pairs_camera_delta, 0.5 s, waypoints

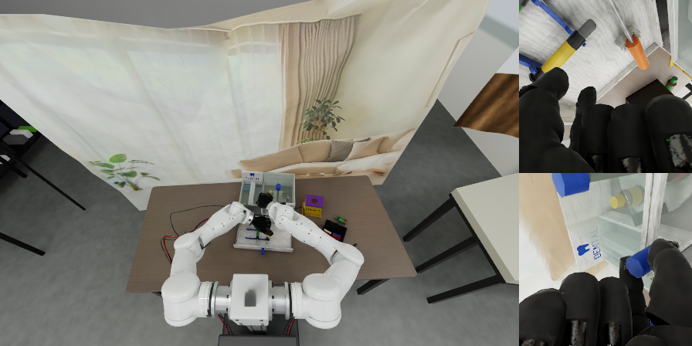R 43 170 1264, 15 36 92, 56 73 -38, 16, tips -18 -139 194, 0 -156 179, -18 -126 102, 0 -129 94, 5 -127 81. L 44 342 1309, 13 66 74, 99 -2 -16, 22, tips -19 145 189, -8 165 185, -16 121 101, -5 122 92, 9 124 83. Camera 1317, -3 -62 -78

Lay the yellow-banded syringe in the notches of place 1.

R: grip=-16 thumb thumb_x=+0 thumb_y=+0 thumb_z=+0 index index_x=+0 index_y=+0 index_z=+0 middle middle_x=+0 middle_y=+0 middle_z=+0 | L: position x=+5 y=+21 z=+26 rotation rx=+0.2 ry=-0.3 rz=+0.3 grip=+2 thumb thumb_x=+1 thumb_y=+1 thumb_z=+0 index index_x=+0 index_y=-1 index_z=-1 ring ring_x=+0 ring_y=+0 ring_z=+0
